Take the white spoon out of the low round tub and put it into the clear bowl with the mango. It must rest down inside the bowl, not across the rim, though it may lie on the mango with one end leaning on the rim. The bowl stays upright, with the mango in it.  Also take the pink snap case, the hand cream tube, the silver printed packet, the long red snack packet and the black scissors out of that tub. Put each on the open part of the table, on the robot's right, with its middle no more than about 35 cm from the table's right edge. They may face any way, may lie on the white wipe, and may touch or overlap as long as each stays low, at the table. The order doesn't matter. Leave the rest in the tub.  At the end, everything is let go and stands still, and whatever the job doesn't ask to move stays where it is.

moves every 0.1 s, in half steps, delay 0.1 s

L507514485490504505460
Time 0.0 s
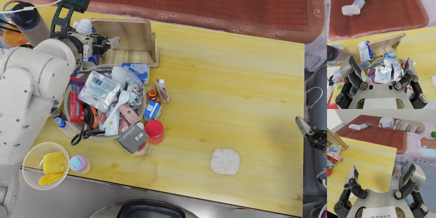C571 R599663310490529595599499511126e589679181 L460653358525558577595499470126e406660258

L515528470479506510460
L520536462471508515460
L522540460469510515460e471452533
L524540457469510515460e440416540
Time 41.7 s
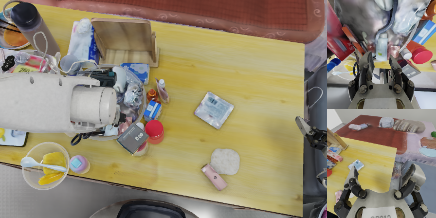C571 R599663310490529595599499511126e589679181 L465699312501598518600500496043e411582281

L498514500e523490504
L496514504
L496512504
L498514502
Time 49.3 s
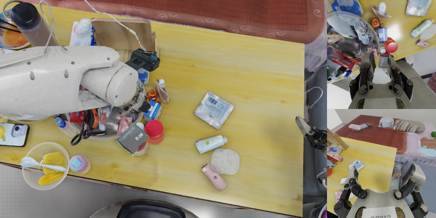C571 R599663310490529595599499511126e589679181 L481680319517598513589491455034e407584280

L383504534494466501500e424526464
L387504534494466499500
L385504538494466499500
L383504538494466501500
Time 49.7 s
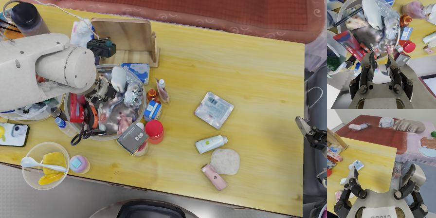C571 R599663310490529595599499511126e589679181 L461680325514598513596489474034e394587273

L387506538494466501500
L393508537496468500500e463528474
L421526530496474500500e477532488
L448544521496482498500
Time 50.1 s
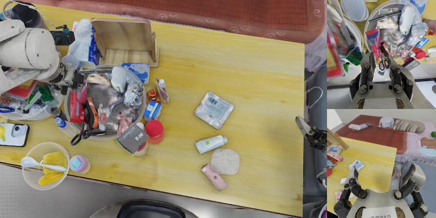C571 R599663310490529595599499511126e589679181 L439682332511599512599489496034e387591268

L475546513498492500500
L489538507
L500522500
L500510498
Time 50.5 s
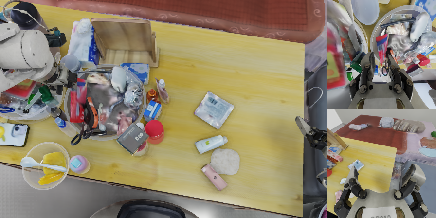C571 R599663310490529595599499511126e589679181 L435689334511599512599489502034e386594269

hold
hold
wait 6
L500506500
L502512502
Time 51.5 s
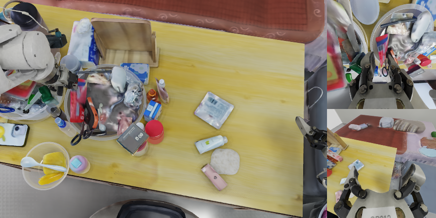C571 R599663310490529595599499511126e589679181 L435690335511599512599489502034e387595269

L502516500
L500510500
L500510500
L502512502498500500500
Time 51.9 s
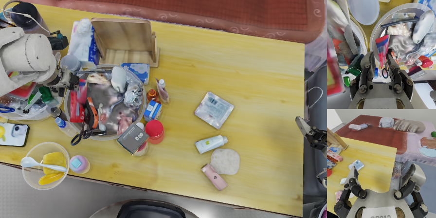C571 R599663310490529595599499511126e589679181 L435692335510599512599489502034e387596270

L502514500
L502514502
L502514502
L502510500
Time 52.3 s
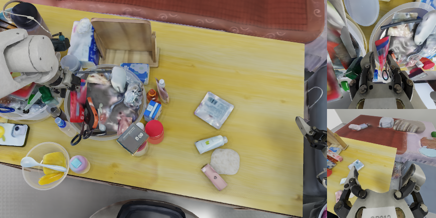C571 R599663310490529595599499511126e589679181 L435695335510599511599489502034e388597271

L502508502
L502510502
L502508502
L502510502
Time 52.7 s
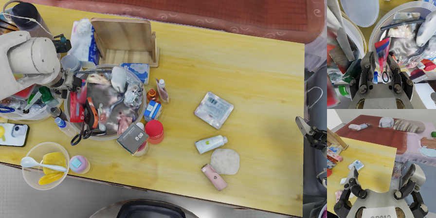C571 R599663310490529595599499511126e589679181 L435697335510599511599490502034e389598272

L502512502
L502510502
hold
hold
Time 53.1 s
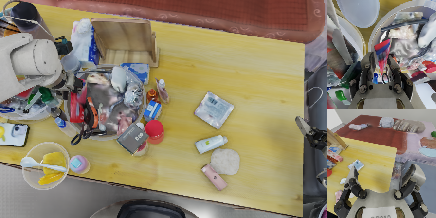C571 R599663310490529595599499511126e589679181 L435699335510599511599490502034e389598273

hold
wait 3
L500500500500500500466
L500500500500500500466
L500500498500500500479
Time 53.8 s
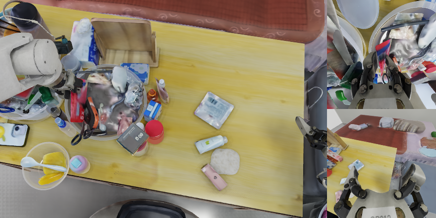C571 R599663310490529595599499511126e589679181 L436699335511599511599489502019e389598273

L496502498500500502486
L498502498500500502487
L496502498500500502488
L498500498500500500489
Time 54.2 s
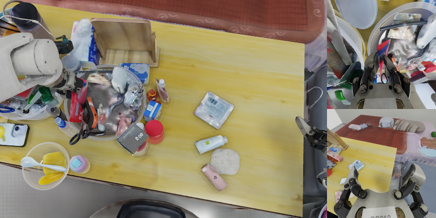C571 R599663310490529595599499511126e589679181 L436699335511599511599489502012e389598272

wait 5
L506478499
L512454499
L526418503
L537394504
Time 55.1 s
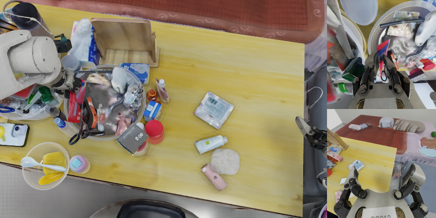C571 R599663310490529595599499511126e589679181 L436694334509599510599490503011e389596272

L568398499503504494490
L591416489501506490491
L612454474499510488491e520502518
L620480473499510486491e525516526
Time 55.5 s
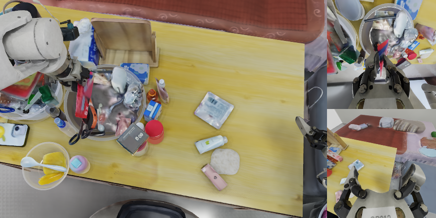C571 R599663310490529595599499511126e589679181 L451676332514599510599486501010e391591272

L627500465496510484491
L625502465498510484491
L623502465498510484491
L623502465496510484491
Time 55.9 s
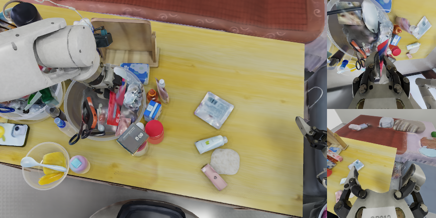C571 R599663310490529595599499511126e589679181 L472677326523597507597477497010e397594277

L623502465496510484491
L623502465496510484491
L621504465496508484491
L621506465496508484491
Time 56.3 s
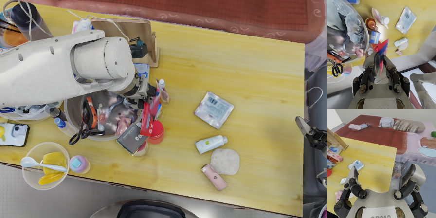C571 R599663310490529595599499511126e589679181 L496678319533594503594467491010e407599284

L619512466496510484491
L621516465496510484491
L619522466496508484491
L617528466496508482491
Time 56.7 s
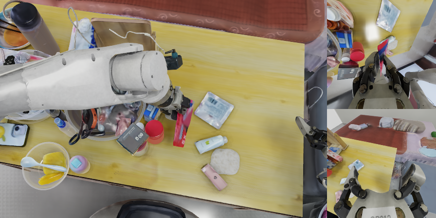C571 R599663310490529595599499511126e589679181 L521683312544590499589457486010e421607289

L613536466496508482491
L611542466496508484491
L611544466496506484491
L611544466494506484491
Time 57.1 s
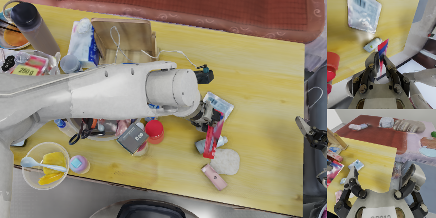C571 R599663310490529595599499511126e589679181 L540690306552585495584448483010e434615290

L611544466494508484491
L611544466496508484491
L595554470497506486491e581566467
L582564473495504488491e576568460
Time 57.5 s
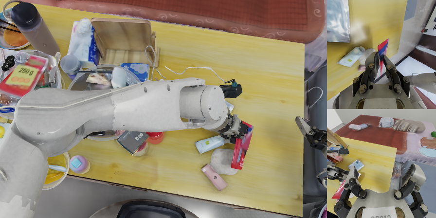C571 R599663310490529595599499511126e589679181 L561700300560580490577440479010e451625287

L556564482493500493491
L535562490
L516548498
L510532495
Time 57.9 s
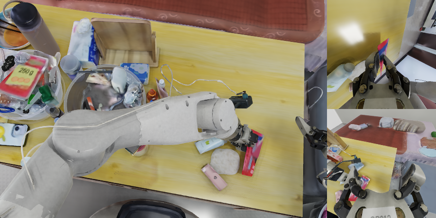C571 R599663310490529595599499511126e589679181 L571714298562577488574437479010e462635281

L506512497
L506502495
L506498495
L506498495
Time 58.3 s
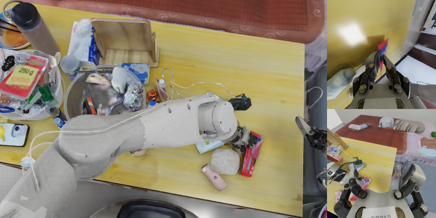C571 R599663310490529595599499511126e589679181 L571716298563577488574436480009e464637279

L504498498
L504498498
L504498498
L504498498
hold
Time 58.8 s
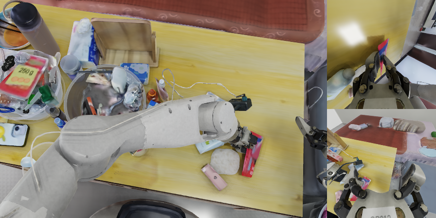C571 R599663310490529595599499511126e589679181 L571716297563577488574436480009e464637279

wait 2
L500498500500500500525
L500496500500500500525
L500498500500500500519
hold
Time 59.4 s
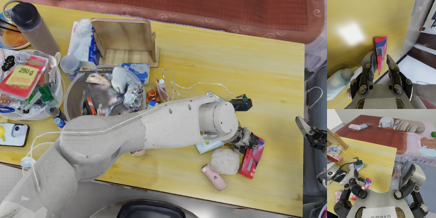C571 R599663310490529595599499511126e589679181 L572716297563577488574436480030e465637279

hold
hold
L490476503500500500540
L480454504500500500540
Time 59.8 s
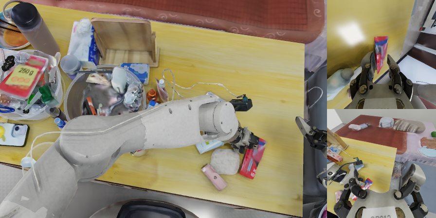C571 R599663310490529595599499511126e589679181 L571715297563577487574436480038e463636280

L458432506502496502537
L438422502503492508518
L417426499503488512508
L409434493505486514500e402480520
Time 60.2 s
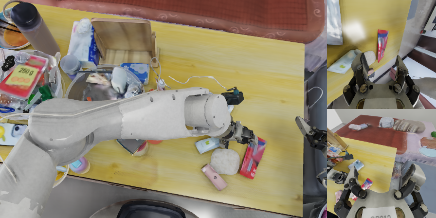C571 R599663310490529595599499511126e589679181 L559701299558581493579441485081e448630286

L400444490506484516500e405484512
L402444488504482516500
L400446490504484516500
L403444494504484516500
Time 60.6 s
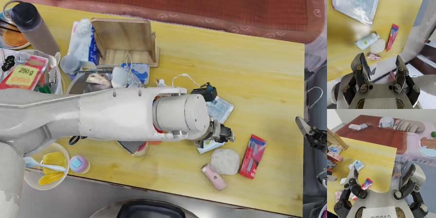C571 R599663310490529595599499511126e589679181 L537691297547588502588453494082e430623289

L399450494504482516500
L391456499508482519500
L383468500508482521500e440390488
L384474502508484521500e444402480
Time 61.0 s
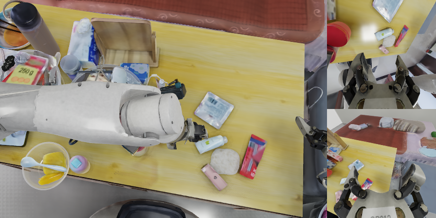C571 R599663310490529595599499511126e589679181 L516682296535593509593464507082e417608288

L382484502508484521500
L383490500506482519500
L383498496506482519500
L381500498506482519500
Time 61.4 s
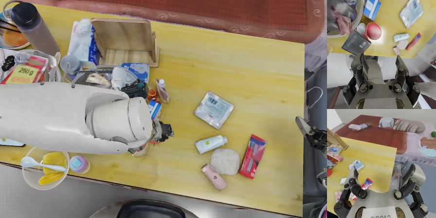C571 R599663310490529595599499511126e589679181 L496680296522596516595475516082e406595283

L381500496504482520500
L381500498504480520500
L381500498506480519500
L381500498504480520500
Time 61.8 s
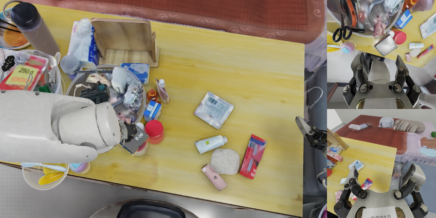C571 R599663310490529595599499511126e589679181 L469680296504597522595489531082e395586273

L387506498504482518500e467458449
L392510501504482518500
L416526503503486514500
L442540506501492508500
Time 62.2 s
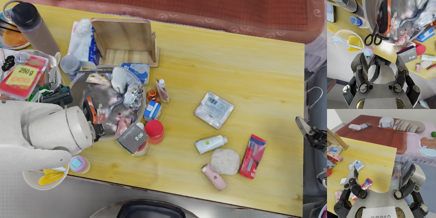C571 R599663310490529595599499511126e589679181 L451681296492597524591498540082e390580266

L470540503e517484506
L486534501e532472515
L488514505
L494506503
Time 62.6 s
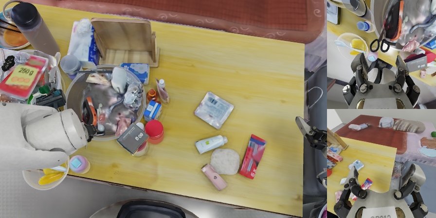C571 R599663310490529595599499511126e589679181 L445688297489597524591500542082e391579266

hold
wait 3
L498506500
L496512502500504500500
L494516501e521480508
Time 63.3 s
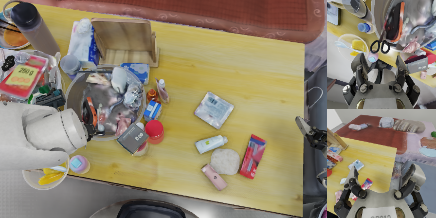C571 R599663310490529595599499511126e589679181 L445689298489596524591500542082e392578267

L494516499498502500500e529470509
L490512503500504502500
L492512505500504502500
L494514503500504500500e527482509
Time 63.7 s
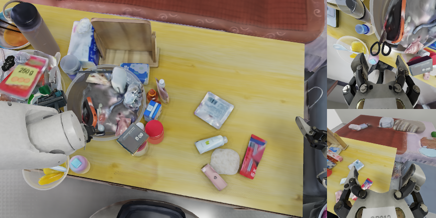C571 R599663310490529595599499511126e589679181 L444692298490596524592500539082e396575268

L494514503e533476509
L490510505
L494512505
L496512502
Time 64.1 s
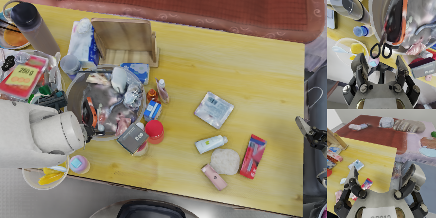C571 R599663310490529595599499511126e589679181 L444694299491597524593499538082e400573270

L496514502e521494510
L496514504e525492511
L494512501
L496512502
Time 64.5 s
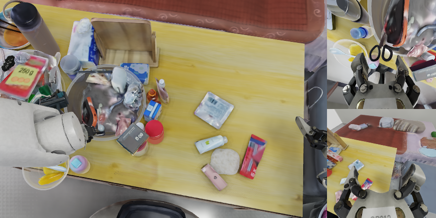C571 R599663310490529595599499511126e589679181 L443697299491596525593499538082e403573272

L496516502
L496514504
L496512502
L498514504
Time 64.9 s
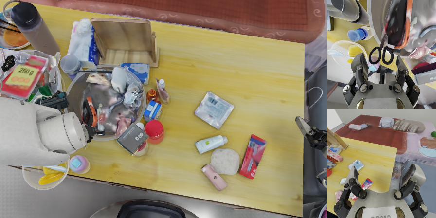C571 R599663310490529595599499511126e589679181 L443699300491597524593499538082e403574273

L498512502
L498506502
hold
hold
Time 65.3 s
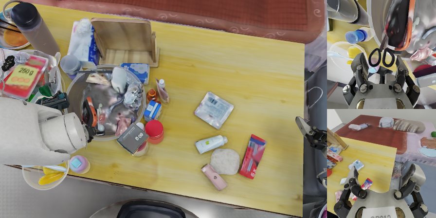C571 R599663310490529595599499511126e589679181 L442701300491597524593500538082e404575274

hold
hold
L500502500500502500460
L500500500500502500460
L500500498500500500470
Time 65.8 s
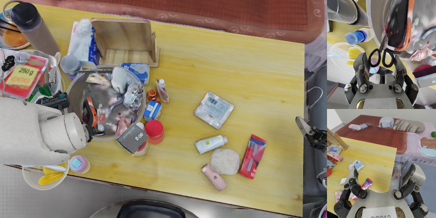C571 R599663310490529595599499511126e589679181 L443701300491596525593499537071e404575274

L500500498500500500470
L500500498500500500470
hold
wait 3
L499478490
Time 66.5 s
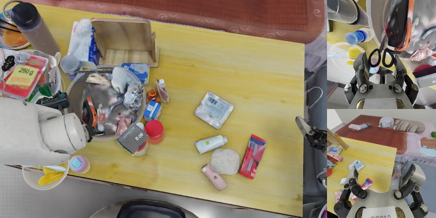C571 R599663310490529595599499511126e589679181 L443701300491596525593499537071e403574273

L498456480
L497434474
L497424470
L508418481504504500490
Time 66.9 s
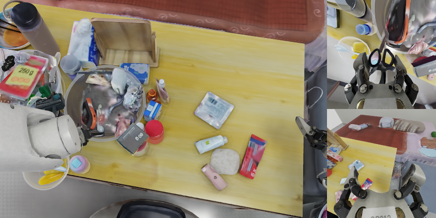C571 R599663310490529595599499511126e589679181 L442690295490597524593500537071e401567266

L520416496506508499490e508436439
L547418529514518497490e532438457
L566422557522526498490
L589446567522528496490
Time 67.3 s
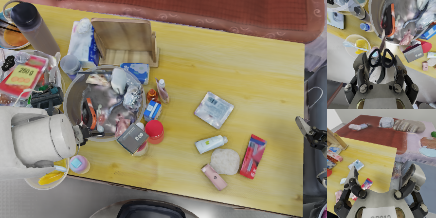C571 R599663310490529595599499511126e589679181 L448676296494595530596498529071e402559258

L602470568520528496490
L609492563518528496490e581496548
L611502563518528496490e584506552
L611504563520528496490
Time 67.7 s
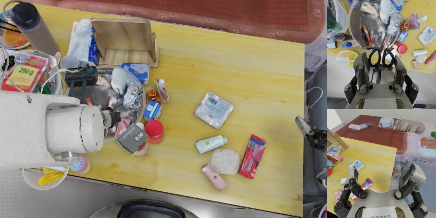C571 R599663310490529595599499511126e589679181 L467671309503590543599492509071e414556263

L611506561518526496490
L611506559518526496490
L613506561518528496490
L613506561518528496490e556542540
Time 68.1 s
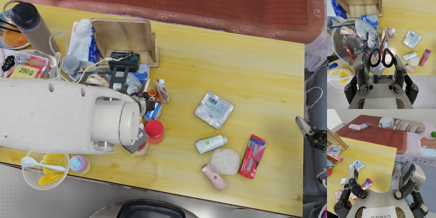C571 R599663310490529595599499511126e589679181 L489672321515584552599490488071e429561272

L611506559518526496490e552548539
L608518557517526494490
L608528557517528494490
L600544554518526496490
